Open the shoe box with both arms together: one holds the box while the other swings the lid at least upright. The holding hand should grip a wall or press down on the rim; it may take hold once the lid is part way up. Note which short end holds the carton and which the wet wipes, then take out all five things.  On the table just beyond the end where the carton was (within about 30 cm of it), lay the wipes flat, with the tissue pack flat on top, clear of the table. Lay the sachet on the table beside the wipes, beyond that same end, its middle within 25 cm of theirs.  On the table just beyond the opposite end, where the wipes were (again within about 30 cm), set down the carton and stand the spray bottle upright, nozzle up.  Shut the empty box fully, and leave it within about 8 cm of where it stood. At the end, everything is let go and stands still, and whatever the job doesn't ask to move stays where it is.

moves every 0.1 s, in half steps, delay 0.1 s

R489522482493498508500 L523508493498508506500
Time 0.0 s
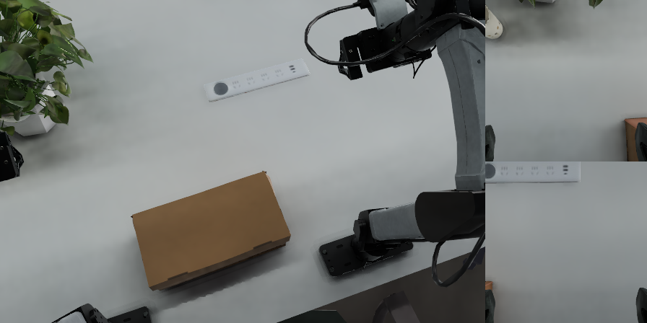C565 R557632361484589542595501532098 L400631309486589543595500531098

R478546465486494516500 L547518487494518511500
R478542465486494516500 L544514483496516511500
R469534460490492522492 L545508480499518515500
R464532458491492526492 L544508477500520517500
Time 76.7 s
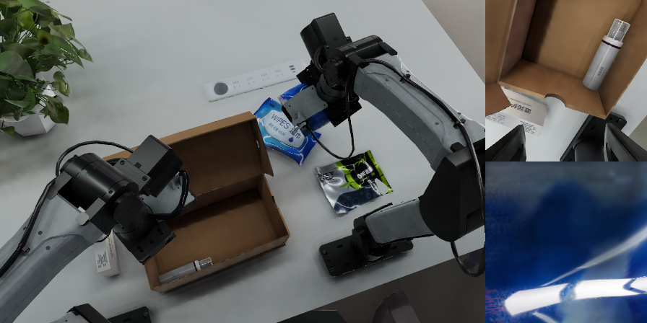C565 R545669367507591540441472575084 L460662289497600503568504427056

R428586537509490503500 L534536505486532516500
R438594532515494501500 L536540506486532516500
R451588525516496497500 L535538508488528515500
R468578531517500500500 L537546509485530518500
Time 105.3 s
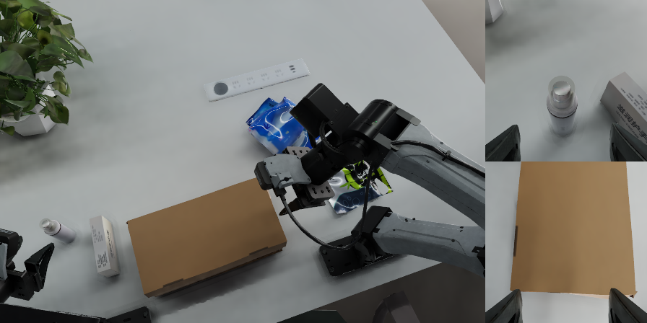C565 R517663306444579477463500593060 L401677289516553583598500481063

hold
hold
hold
hold
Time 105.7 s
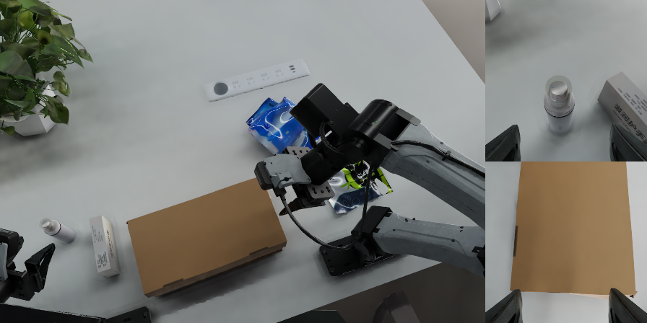C565 R517663306444579477463500593060 L402676289517554583598499481063

hold
hold
hold
hold
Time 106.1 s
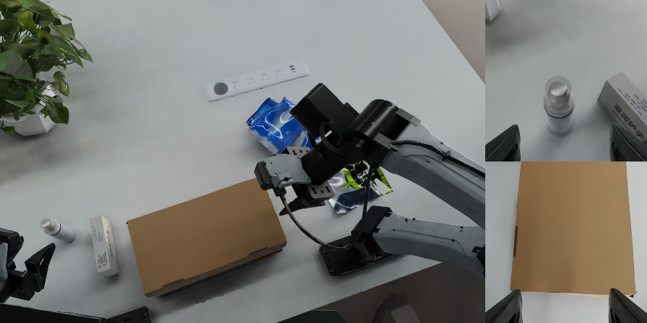C565 R517663306444579477463500593060 L402676289517554583598499480063

hold
hold
hold
hold
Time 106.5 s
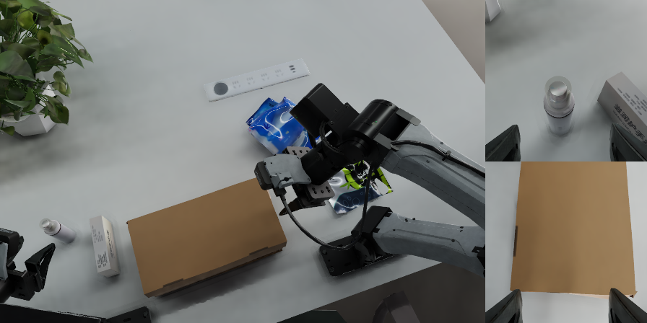C565 R517663306444579477463500593060 L402676289517554583598499480063

hold
hold
hold
hold
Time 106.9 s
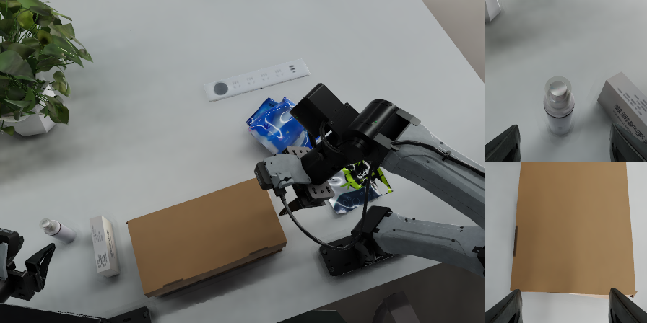C565 R517663306444579477463500593060 L402676289517554583598499480063

done
